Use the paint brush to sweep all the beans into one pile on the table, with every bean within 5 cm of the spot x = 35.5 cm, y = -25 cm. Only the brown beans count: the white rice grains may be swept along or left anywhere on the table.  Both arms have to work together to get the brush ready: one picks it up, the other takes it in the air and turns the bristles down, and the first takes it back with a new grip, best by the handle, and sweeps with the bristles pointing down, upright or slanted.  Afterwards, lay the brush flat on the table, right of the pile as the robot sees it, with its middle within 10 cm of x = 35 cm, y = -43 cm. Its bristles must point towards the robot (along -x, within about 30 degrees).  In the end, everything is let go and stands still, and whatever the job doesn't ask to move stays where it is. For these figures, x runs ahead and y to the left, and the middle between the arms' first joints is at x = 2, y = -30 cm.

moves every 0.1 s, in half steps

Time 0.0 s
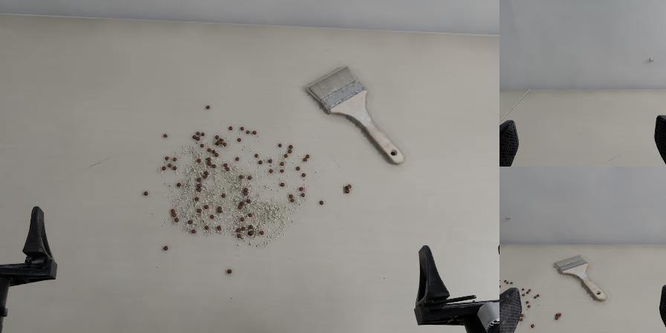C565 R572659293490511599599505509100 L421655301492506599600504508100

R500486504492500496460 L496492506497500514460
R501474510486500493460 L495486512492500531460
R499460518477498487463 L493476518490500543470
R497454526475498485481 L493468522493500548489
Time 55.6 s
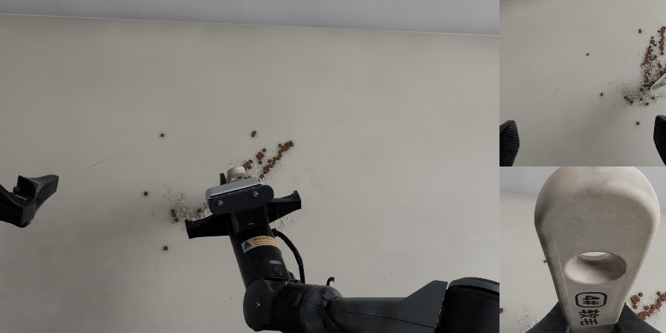C565 R496677326473535590596502528019 L432640311526575561591501459098

R504506500
R504506500
R504504500
R504504500
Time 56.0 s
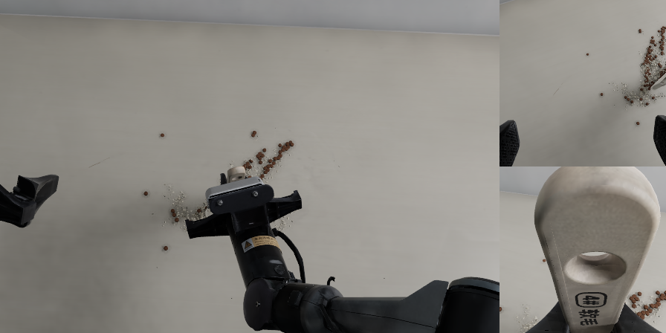C565 R496677326474535590596501528019 L432640311526575561591501459098

R502504498
hold
hold
R510494501493494512490
R520486505485490525490
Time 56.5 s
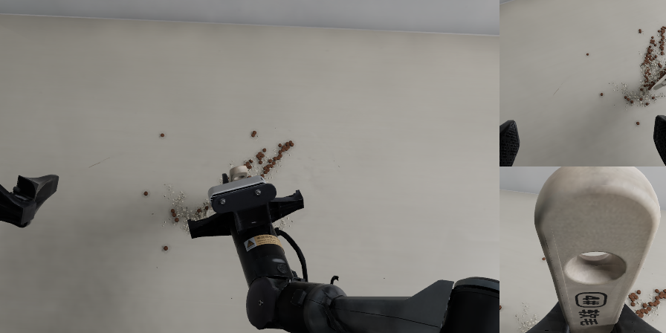C565 R498677327472537589596504529019 L432640311526575561591501459098

R527484510478488535490
R523484511476486539490
R517490511472486538490
R511494511468488536490
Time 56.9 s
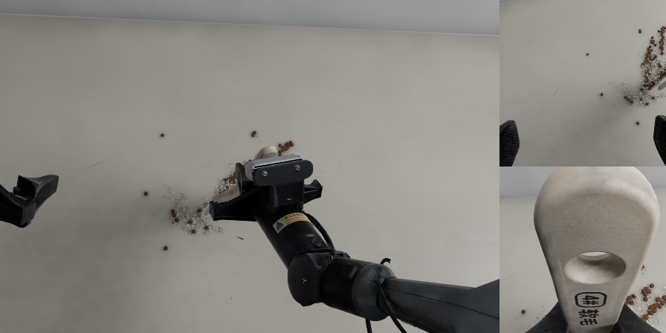C565 R502674329459541581591529531019 L432640311526575561591501459098

R503500514464488530490
R497504514459490524490
R483508515457490515490
R473510516454492509490
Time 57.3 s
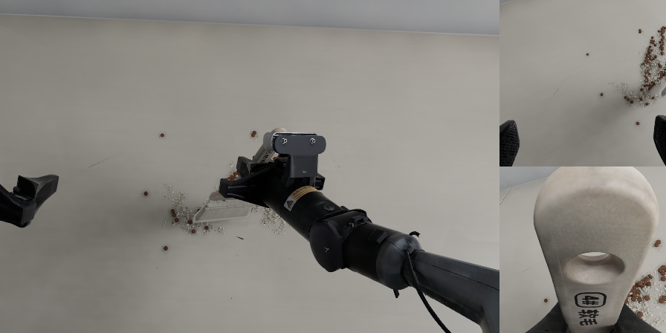C565 R501675332449553568584547526019 L432640311526575561591501459098

R463516514454492499490
R459528512451494491490
R454538505455496481490
R452540499458500472490
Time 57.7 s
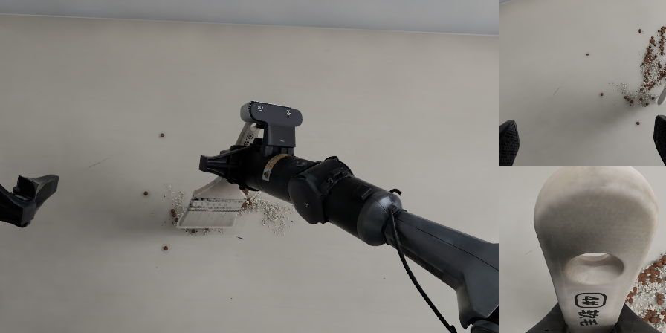C565 R494678334450570551586549516019 L432640311526575561591501459098

R451536487472508462490
R448528475483512455490
R454522463497518454490
R460516460509520455490
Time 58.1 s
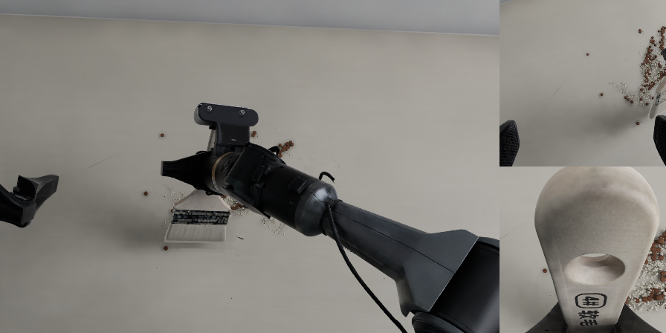C565 R486681330471583547595529507019 L432640311526575561591501459098

R465510454520522461490
R469506452528522464490
R471500448534522470490
R473496447541520474490
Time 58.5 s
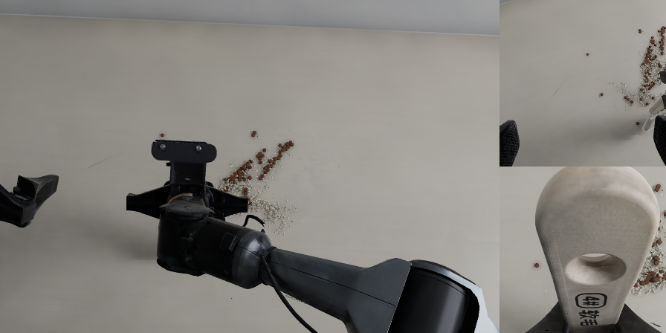C565 R480681321491579561599510501019 L432640311526575561591501459098

R477496445545516479490
R479494445547514481490
R488518465533510488490
R497540484518506493490
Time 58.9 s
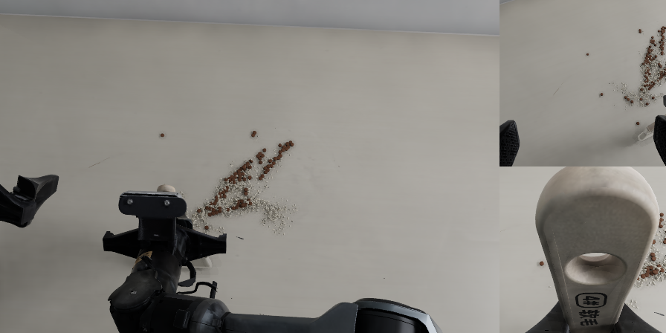C565 R475682312500565576600503498019 L432640311526575561591501459098

R511534525514504497490
R525520559516504495490
R531510580520502495490
R533510590520502495490
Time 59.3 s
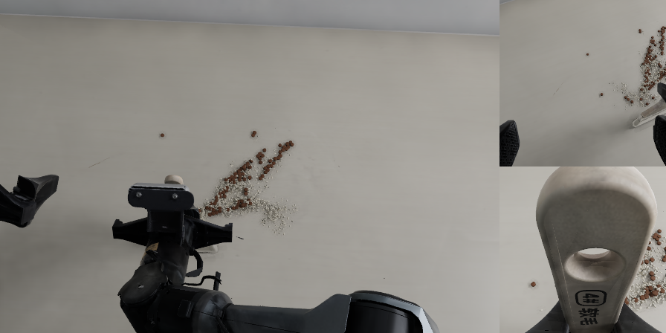C565 R478683320501558581600503497019 L432640311526575561591501459098

R526512569516502495490
R521512559514500495490
R519514551512500495490
R517514549512500495490
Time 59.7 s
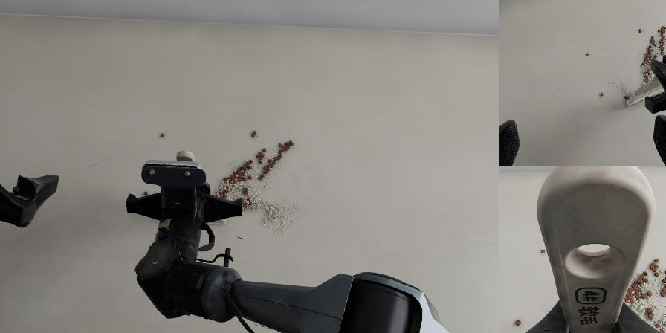C565 R481682330501552585600502497019 L432640311526575561591501459098

R514514535508500496490
R509488520
R506462508
R502466504
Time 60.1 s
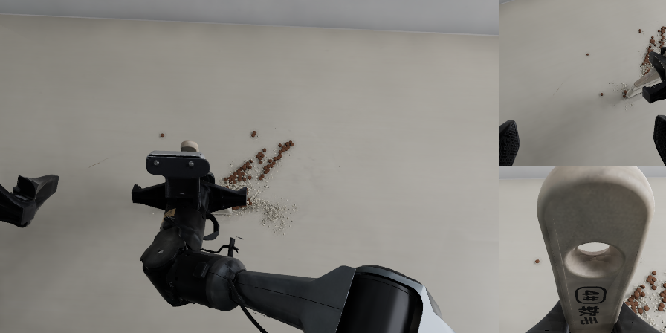C565 R483682334502551586600501497019 L432640311526575561591501459098

R502470502
R504482502
R506490504
R506492504
R506492504
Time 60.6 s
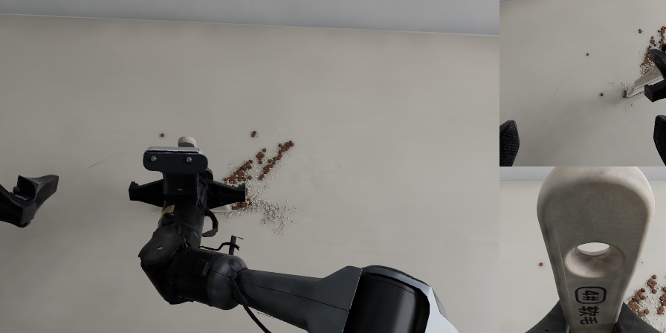C565 R482679334501551586600501498019 L432640311526575561591501459098

R506492502
R504494502
R502494502
hold
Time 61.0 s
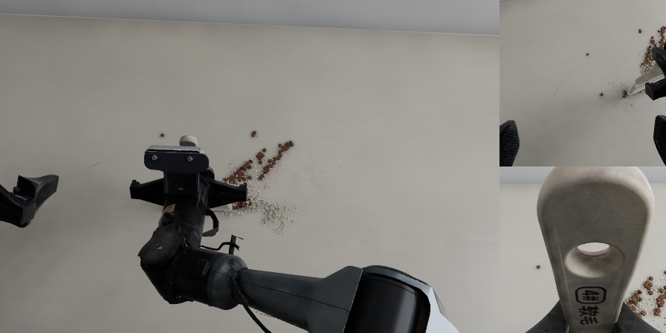C565 R483678334502550586600500497019 L432640311526575561591501459098

hold
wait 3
R517496519500504500490
R536490538502510502490
R551488555502514500490
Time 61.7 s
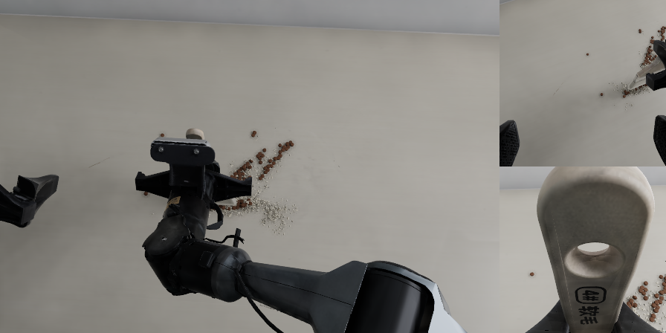C565 R486677337505550587600501493019 L432640311526575561591501459098

R560490563502514500490
R553492559502512500490
R553494559502512500490
R550498561502512500490
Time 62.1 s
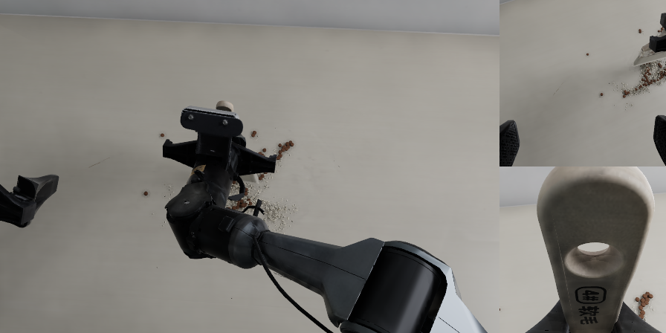C565 R496675346513549586599501484019 L432640311526575561591501459098

R545500559502510500490
R545506559502510498490
R548514561500510498490
R543520560500510498490
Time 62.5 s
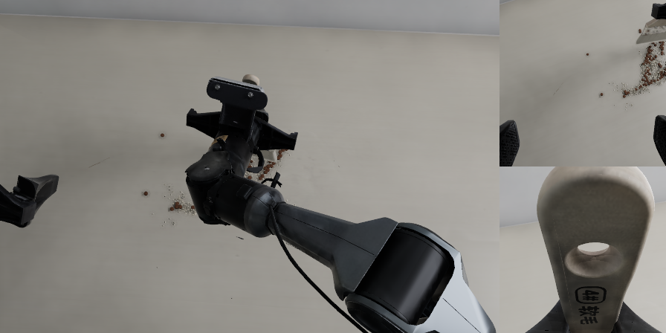C565 R506673357521547586597503475019 L432640311526575561591501459098

R546522561500510498490
R546524563500510496490
R543526560500508496490
R541530558500508496490
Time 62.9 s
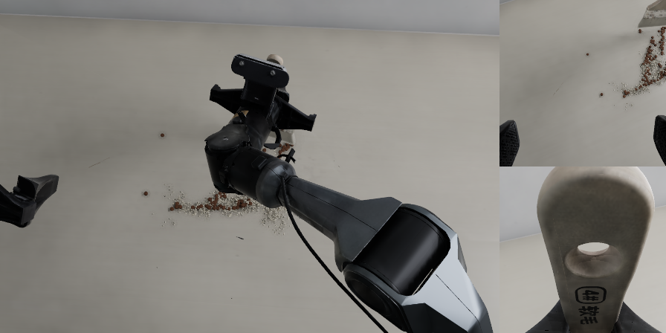C565 R516675368530546584594502466019 L432640311526575561591501459098

R541532558498508498490
R522546539
R505562520
R479554481494494500490
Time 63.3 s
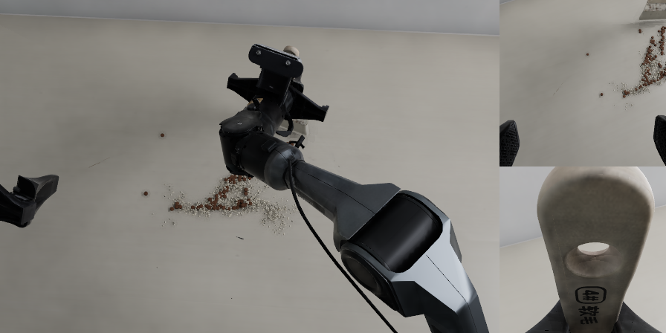C565 R522679374534546582592501461019 L432640311526575561591501459098

R461544452490494503490
R448532429486494505490
R443524415484494507490
R458522430486496505490
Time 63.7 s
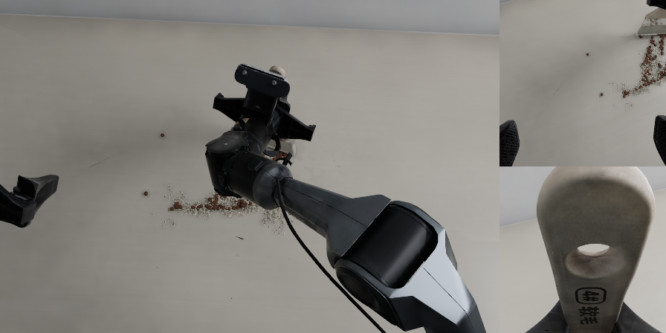C565 R515682365531550581593502464019 L432640311526575561591501459098

R464524430486498505490
R464524426484500505490
R474522439486500503490
R470524438486500503490
